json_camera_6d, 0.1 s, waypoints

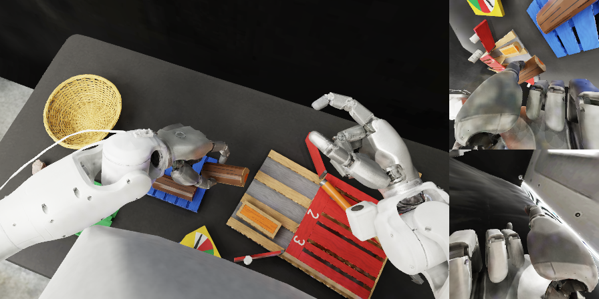R 132 -36 533, -95 -30 -7, -19 75 -63, 50, tips -49 -67 197, -47 -128 196, -21 -78 98, -2 -81 93, 17 -87 81. L -19 46 783, 39 52 76, 35 -85 40, 36, tips -46 77 196, -45 123 195, -19 78 100, 0 81 94, 19 84 83. Camera 842, 0 -36 -93
{"right": {"position": [0.132, -0.036, 0.533], "rotation": [-0.240, 0.589, 0.771, -0.193, 0.750, -0.633], "gripper": 0.050, "thumb": [-0.049, -0.067, 0.197], "index": [-0.047, -0.128, 0.196], "middle": [-0.021, -0.078, 0.098], "ring": [-0.002, -0.081, 0.093], "little": [0.017, -0.087, 0.081]}, "left": {"position": [-0.019, 0.046, 0.783], "rotation": [-0.852, -0.108, 0.512, 0.348, -0.848, 0.400], "gripper": 0.036, "thumb": [-0.046, 0.077, 0.196], "index": [-0.045, 0.123, 0.195], "middle": [-0.019, 0.078, 0.100], "ring": [0.000, 0.081, 0.094], "little": [0.019, 0.084, 0.083]}}

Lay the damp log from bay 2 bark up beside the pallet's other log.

{"right": {"position": [0.132, -0.036, 0.533], "rotation": [-0.238, 0.592, 0.770, -0.196, 0.748, -0.635], "gripper": 0.053, "thumb": [-0.049, -0.068, 0.197], "index": [-0.046, -0.127, 0.196], "middle": [-0.021, -0.078, 0.098], "ring": [-0.002, -0.081, 0.093], "little": [0.017, -0.087, 0.081]}, "left": {"position": [-0.095, 0.020, 0.827], "rotation": [-0.938, -0.282, 0.201, 0.339, -0.868, 0.363], "gripper": 0.017, "thumb": [-0.047, 0.077, 0.196], "index": [-0.045, 0.123, 0.195], "middle": [-0.019, 0.078, 0.100], "ring": [0.000, 0.081, 0.094], "little": [0.019, 0.084, 0.083]}}
